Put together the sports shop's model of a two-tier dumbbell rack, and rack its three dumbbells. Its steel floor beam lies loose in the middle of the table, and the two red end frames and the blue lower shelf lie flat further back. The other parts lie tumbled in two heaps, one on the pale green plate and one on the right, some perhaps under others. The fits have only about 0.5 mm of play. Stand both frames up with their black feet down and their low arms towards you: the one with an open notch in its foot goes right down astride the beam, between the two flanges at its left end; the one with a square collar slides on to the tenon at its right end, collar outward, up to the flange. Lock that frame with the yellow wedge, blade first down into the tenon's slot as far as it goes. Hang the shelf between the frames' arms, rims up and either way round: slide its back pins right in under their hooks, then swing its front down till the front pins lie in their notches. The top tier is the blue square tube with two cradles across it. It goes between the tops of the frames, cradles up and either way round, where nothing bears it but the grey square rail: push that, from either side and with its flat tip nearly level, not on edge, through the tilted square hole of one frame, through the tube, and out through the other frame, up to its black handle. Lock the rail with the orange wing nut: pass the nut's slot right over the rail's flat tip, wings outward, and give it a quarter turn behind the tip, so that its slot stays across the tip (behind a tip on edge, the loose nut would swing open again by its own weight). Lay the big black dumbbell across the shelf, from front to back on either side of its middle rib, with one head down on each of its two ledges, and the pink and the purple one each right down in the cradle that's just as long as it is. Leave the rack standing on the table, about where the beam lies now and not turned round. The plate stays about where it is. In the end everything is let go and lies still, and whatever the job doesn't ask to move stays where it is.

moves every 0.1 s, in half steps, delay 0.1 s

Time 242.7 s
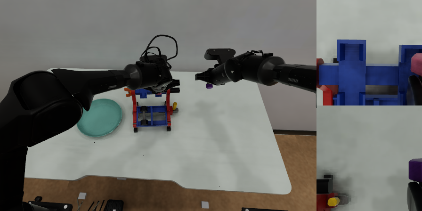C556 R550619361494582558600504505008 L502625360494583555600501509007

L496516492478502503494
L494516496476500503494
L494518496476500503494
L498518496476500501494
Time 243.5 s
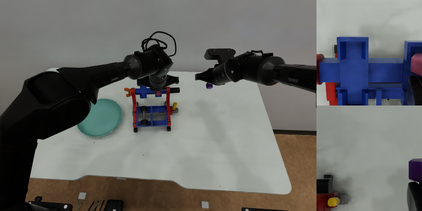C556 R550619361494582558600504505008 L501626361494592539600503508008

L503514510492498498494
L502512506494500498494
L502512500
L502510496
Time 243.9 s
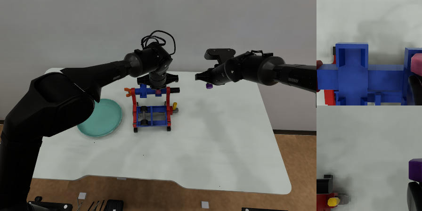C556 R550619361494582558600504505008 L501627363494593537600503509008

L502510496
L502510496
L502510496
L502510498
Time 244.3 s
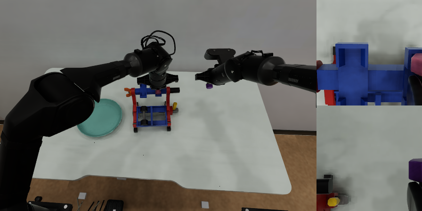C556 R550619361494582558600504505008 L501627363495593537600503508008

L502506500
hold
hold
hold
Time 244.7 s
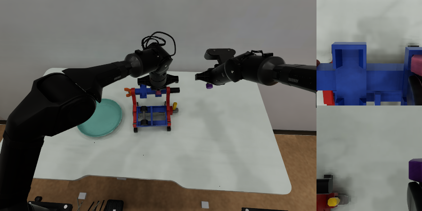C556 R550619361494582558600504505008 L502628362495593535600503508008

hold
L496502498498498502516
L494504496498498502516
L497488490500500500513
L503472482
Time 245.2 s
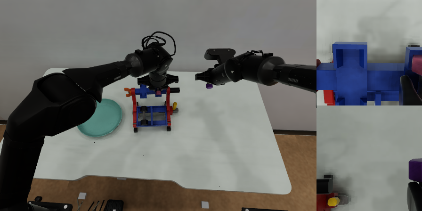C556 R550619361494582558600504505008 L502628362494593535600503508022

L483452477500496500500
L462438472500492500500
L465452478498492502500
R472500498 L447472485498490502500
